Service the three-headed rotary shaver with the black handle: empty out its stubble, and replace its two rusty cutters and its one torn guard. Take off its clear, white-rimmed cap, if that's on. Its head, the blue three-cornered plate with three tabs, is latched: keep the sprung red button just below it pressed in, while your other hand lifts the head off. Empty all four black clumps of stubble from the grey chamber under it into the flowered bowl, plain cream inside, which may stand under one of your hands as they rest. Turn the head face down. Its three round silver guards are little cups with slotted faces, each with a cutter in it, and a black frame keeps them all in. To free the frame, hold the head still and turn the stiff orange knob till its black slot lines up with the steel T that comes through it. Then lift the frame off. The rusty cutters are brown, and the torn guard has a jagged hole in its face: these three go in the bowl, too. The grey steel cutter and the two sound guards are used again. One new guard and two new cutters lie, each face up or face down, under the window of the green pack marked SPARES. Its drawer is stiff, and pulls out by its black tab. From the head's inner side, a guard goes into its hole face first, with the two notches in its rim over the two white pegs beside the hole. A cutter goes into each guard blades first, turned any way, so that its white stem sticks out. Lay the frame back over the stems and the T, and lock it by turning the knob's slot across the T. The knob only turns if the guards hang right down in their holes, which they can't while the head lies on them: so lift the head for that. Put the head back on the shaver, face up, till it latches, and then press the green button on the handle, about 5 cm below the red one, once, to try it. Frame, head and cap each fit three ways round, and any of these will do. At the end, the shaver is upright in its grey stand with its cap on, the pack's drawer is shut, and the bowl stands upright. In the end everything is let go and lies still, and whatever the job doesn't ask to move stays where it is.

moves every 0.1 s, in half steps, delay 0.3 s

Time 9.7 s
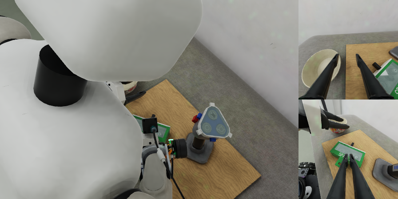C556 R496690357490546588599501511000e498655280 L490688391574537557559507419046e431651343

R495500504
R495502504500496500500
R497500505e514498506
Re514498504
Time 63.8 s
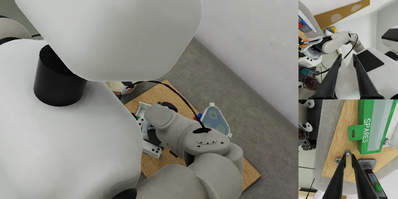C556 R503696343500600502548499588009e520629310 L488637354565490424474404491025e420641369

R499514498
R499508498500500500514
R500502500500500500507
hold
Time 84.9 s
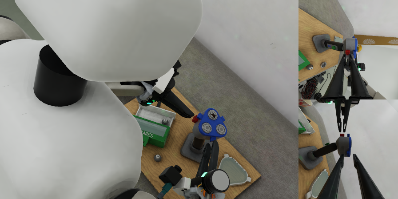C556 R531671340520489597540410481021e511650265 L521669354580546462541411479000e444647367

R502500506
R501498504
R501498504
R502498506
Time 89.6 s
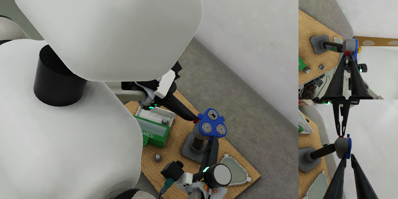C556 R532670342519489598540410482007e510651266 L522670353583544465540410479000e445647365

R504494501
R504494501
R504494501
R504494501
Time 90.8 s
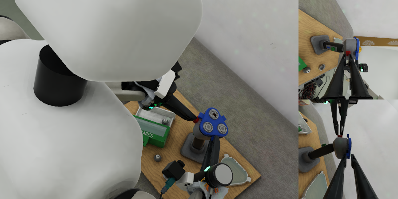C556 R533669342519489597540410482007e511651266 L522670353583545465540411479000e445647365

R509480495 L486490509
R507486496 L490494507
R502494487497504516494 L497498503
R499496477498508532494
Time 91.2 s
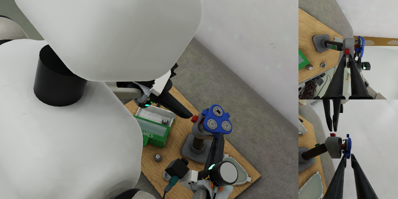C556 R535665342519488597540410481007e512650264 L519668354583544465539410479000e442647366

R498498473496508535494
R498498473496506535494
R498498473497506537494
R496500474497506537494
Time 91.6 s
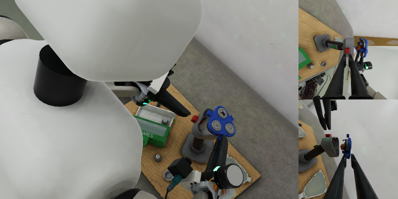C556 R535663339524493597552417481007e511649260 L518668354583545465540411479000e441647367

R496500474496506535494
R496500474496506535494
R495500477496506535494
R495502477494504535494
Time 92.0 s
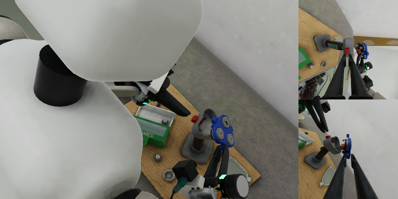C556 R534663333530503595574436479007e508647254 L518668354583545465540411479000e441647367

R495502477495504537494
R495502477497504537494
R493504479496504535494
R491504480496504535494
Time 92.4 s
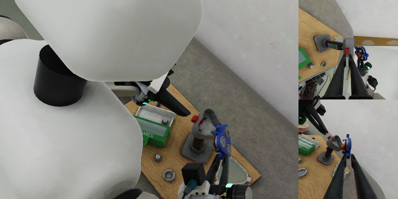C556 R534663328532513594586454477007e507645249 L518668354583545465540411479000e441647367

R490506482496502535494
R488508483495502537494
R485512486494500535494 L494508500513502494540
R484516488494500535494 L487514500527508487540
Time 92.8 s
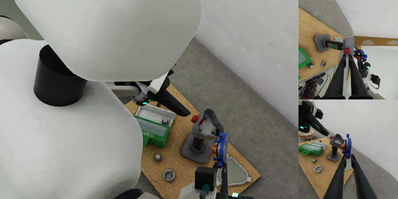C556 R532663324530523593594479475007e505643246 L518668354583545465540411479000e441647367

R481520493494500535494 L485518499531510486534e486492515
R479520498494498535494 L487518500531510486514
R475520502495496537494 L491516499531512486500
R475520502494496535494 L493516498531512486500
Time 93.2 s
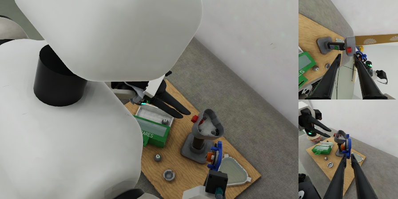C556 R529666321523534591596504474007e505641244 L517670355584543468533412467037e440647367

R485512500496498520494 L496510499518506492500
R484512503498498521494 L499510498518506492500
R478516503498498532494 L501516496527510487500
R484512503498498521494 L501510496518508492500
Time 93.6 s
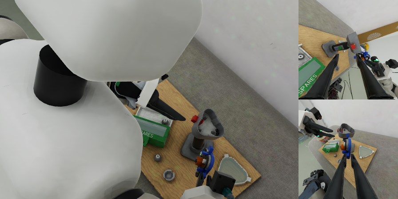C556 R524669321512542590593526475007e504642244 L515673354586542471521418447045e438646369

R484510503498498521494 L505510496518508492500
R477516501496498533494 L507516496529512487500
R475518502496498535494 L511520494533514485500
R475516502496496535494 L513518496532512488500
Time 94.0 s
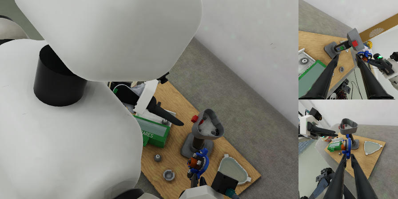C556 R521672322504544590587542475007e504643245 L515676354587540472513426434045e438646369

R475514500497496537494 L513516496532512488500
R477514501496498535494 L513514496529514487500
R485510500498498521494 L510508497518510492500
R487508500500498519494 L510508497517508495500
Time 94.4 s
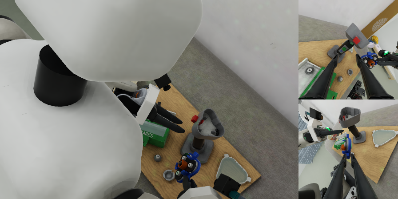C556 R516675322491546588574563475007e504644246 L517680354588539473500443418045e441646369

R483508499497498524494 L511510496520510491500
R483508499497498524494 L511508496520510491500
R485508499498498521494 L510508499518508492500
R485508499500498519494 L510508499517508493500
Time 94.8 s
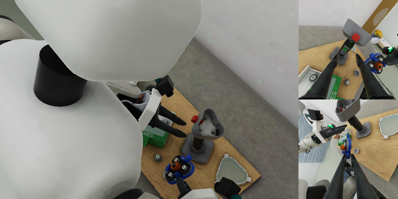C556 R513677322481545587561575474007e504644247 L519682353589537473491457410045e445646369

R485506499500498519494 L510506499517510495500
R487504500499498517494 L510504497515508495500
R489504499499498515494 L510504497513506494500
R489504499499498515494 L508506499513506494500
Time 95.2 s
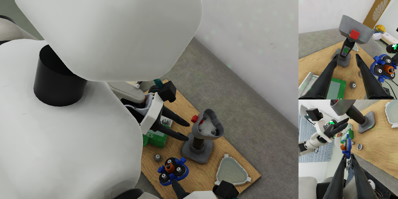C556 R510678321474543586549583474007e504645248 L521684353589537472483470406045e448646368

R489504499500500513494 L506504500511508496500
R489504499499500511494 L506502498510506497500
R489504499499498511494 L508502498509506495500
R491504499499498511494 L506504498509504495500
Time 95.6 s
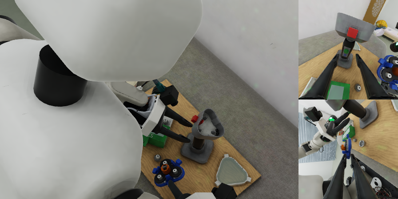C556 R508679321469541586540588473007e504645249 L522686353589536472478480405045e450645368

R494502500501498508494 L506502498508504498500
R494502500500498506494 L504500499508504498500
R493500498501500508494 L504500501508504498500
R493502498501500508494 L504502501508504498500
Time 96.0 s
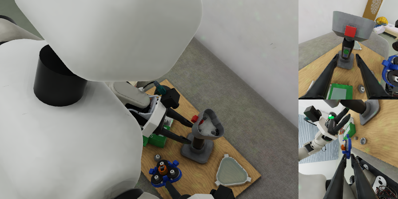C556 R507680321465539585533590472007e503646249 L523686353589536471475486404045e452645368

R493502498501498508494 L506502498507504496500
R492502501501498508494 L506502498505504496500
R494502500500500506494 L506502498506504498500
R493502498501500508494 L506500498508504498500
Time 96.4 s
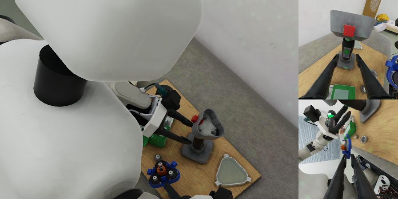C556 R506680320463537585528592472007e503646249 L524687354589536471473491404045e453645368

R493502498499498509494 L506500498508504498500
R491502499499498509494 L504502499508504498500
R494502500501500508494 L504502499507504496500
R496502499
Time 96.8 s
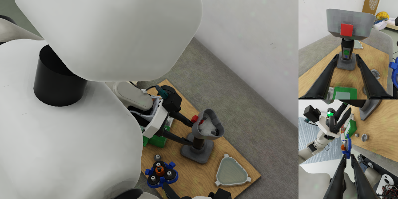C556 R505680320461535585523593472007e503646250 L524687353588536471470496405045e454645367

hold
hold
hold
hold
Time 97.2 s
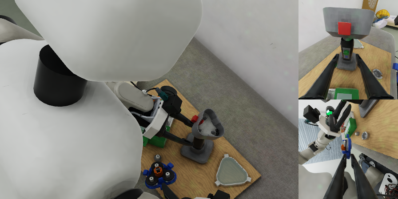C556 R504681320460534585519594472007e503646250 L525688353589536471469499405045e455645367

hold
L510506497
L519510494501502502500
L518508492
L517506493
L517508493
L515506495
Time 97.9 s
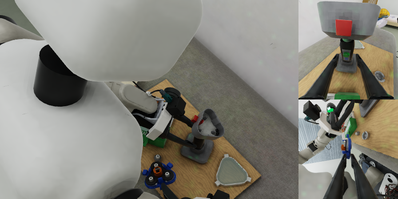C556 R504681320460533585519594472007e503646250 L527689353588537470468500405045e459644364

L508502498500500500460
L502500499500500500460
L500500500500500500470
L500500500500500500470
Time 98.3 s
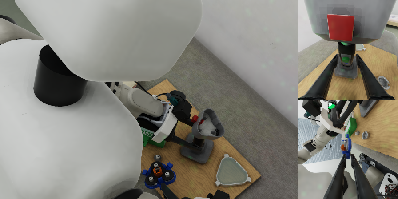C556 R504681320459533585519594472007e503646250 L530691352588537470468500405038e464643361

L500500500500500500470
L500482500
L500466500
L498460501
L499460503
L499476503
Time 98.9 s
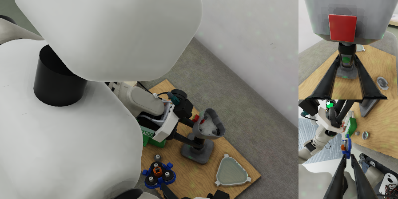C556 R504681320459533585519594472007e503646250 L530688351588537470467500406031e462643363

L499494503
hold
hold
L492500509503502501490
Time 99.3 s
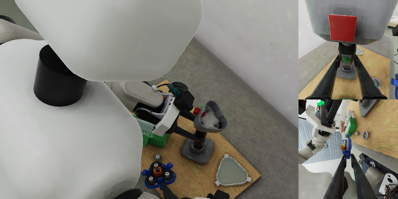C556 R504681320459533585519594472007e503646250 L530682351588536469467500406031e458643368

L485496519506504500490
L483494524510506499490
L482496523511508501490
L484494522511508501490
L484494524510508499490
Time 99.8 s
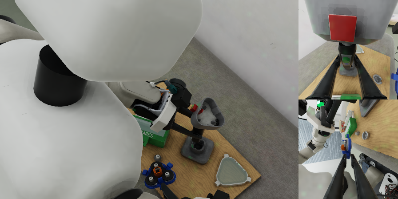C556 R504681320459533585519594472007e503646250 L528681354587537469465503406031e456642370

L489496518506506500490
L488496516506504500490
L485496517507506502490
L482496523508506504490
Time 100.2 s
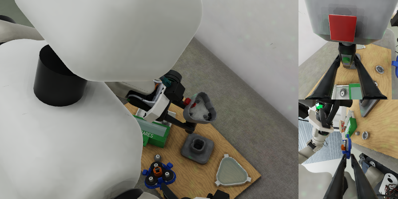C556 R504681320459533585519594472007e503646250 L525680359586540467460509409031e453641374

L482496523509506501490
L481496521509506501490
L481496521507506502490
L482496523507506502490
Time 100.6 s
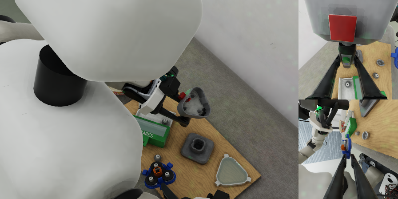C556 R504681320459533585519594472007e503646250 L522680363584543466457513411031e451639377

L485496519507504502490
L485498517507504502490
L483500518507504502490
L481498521506504505490
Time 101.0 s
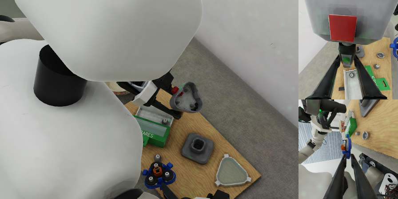C556 R504681320459533585519594472007e503646250 L518679368581546465453517413031e447636381

L479498521506504505490
L479498521507504502490
L481498519505504503490
L481498521506504505490
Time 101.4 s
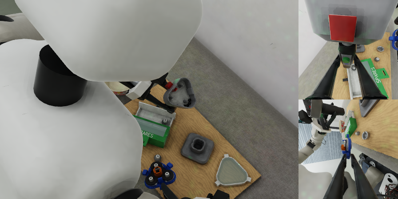C556 R504681320459533585519594472007e503646250 L514679371579550465450519415031e445635383

L483498520506504505490
L483498518505502503490
L481496519505502503490
L479498519506502505490
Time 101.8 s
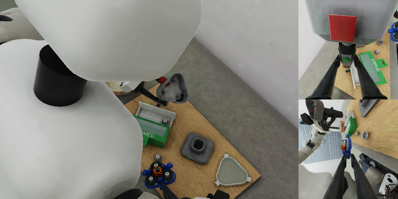C556 R504681320459533585519594472007e503646250 L509679376576554465447521418031e442632385

L479498521506502505490
L479498521504502505490
L481498521504502505490
L481498521506502505490
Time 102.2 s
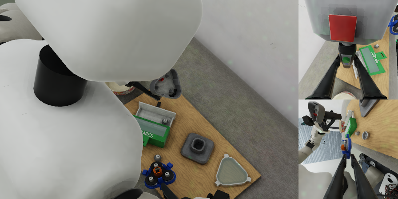C556 R504681320459533585519594472007e503646250 L506679380575557466446523419031e440630387

L483498518505502503490
L481498519503502503490
L481498521504500505490
L480498523506500506490
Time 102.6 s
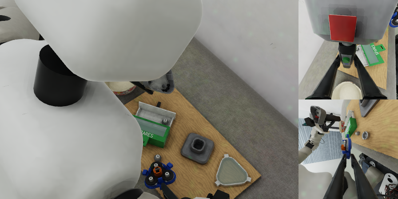C556 R504681320459533585519594472007e503646250 L502678384572561467444523421031e438628388

L479498521504500505490
L481498521504500505490
L479500521504500505490
L480500523504500505490
